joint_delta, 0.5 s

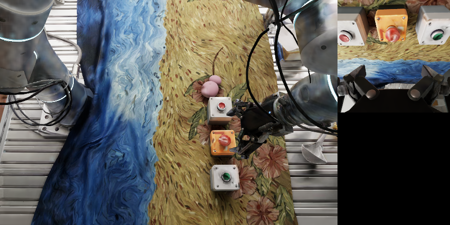R joints -5 -38 2 79 -3 -2 -3, 519 -151 170, -49 -1 -87, 0 -100 1, 94. Camera 366 -352 842, -2 37 -93, 100 1 -2

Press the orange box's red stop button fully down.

R501502502496500497498500
